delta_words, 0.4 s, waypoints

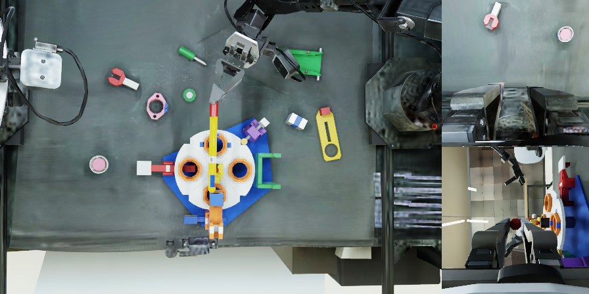R 28 699 110, -42 -3 -91, 3 100 -4, 16. L -287 611 115, 8 100 0, 0 0 -100, 25. Camera 852, 6 100 3, 100 -6 0

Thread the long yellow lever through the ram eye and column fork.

R up 1 near 11 tipaway 0 close 16 L right 0 tipaway 0 open 1
